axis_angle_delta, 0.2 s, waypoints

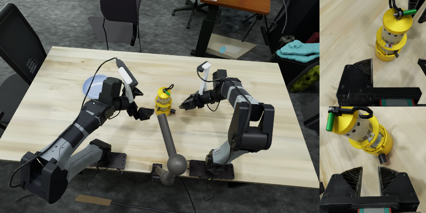R 275 -95 120, 4 78 -63, 78 -42 -46, 31. L 245 74 165, 50 -66 -57, -80 -61 0, 92. Camera -170 -8 846, 50 3 -87, 9 -100 2

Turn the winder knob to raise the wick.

right position: 1.5 -0.3 -1.0; rotation: 0.29 0.41 0.86 6.7; gripper: 3.2
left position: -1.1 0.4 -3.6; rotation: -0.69 -0.38 -0.62 7.1; gripper: 9.3
